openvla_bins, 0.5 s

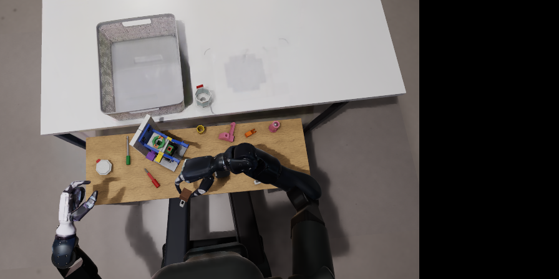R -71 165 913, -37 92 12, -93 -36 -8, 28, tips -55 89 160, -59 137 172, -48 91 112, -66 101 104, -85 106 97. L -340 140 872, 83 -55 4, -54 -83 -16, 26, tips -5 95 162, -6 148 169, 13 109 112, 26 107 111, 47 108 113. Camera 1061, -1 -22 -97

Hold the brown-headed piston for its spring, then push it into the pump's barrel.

129 121 92 64 95 140 0 128 128 128 128 128 128 128 128 128 128 128 128 128 128 128 128 128 128 128 128 128 88 128 128 128 128 128 128 128 128 128 128 128 128 128 128 128
